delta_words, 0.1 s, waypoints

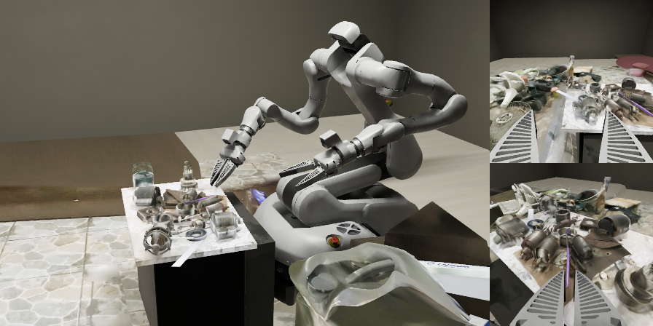R -116 757 1849, -47 61 -64, -80 0 59, 16. L 149 635 1568, -88 34 -33, -34 3 94, 119. Camera 823, 0 34 94, 100 0 0

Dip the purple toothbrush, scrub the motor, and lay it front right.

R left 1 down 2 near 6 tipaway 0 open 1 L close 1
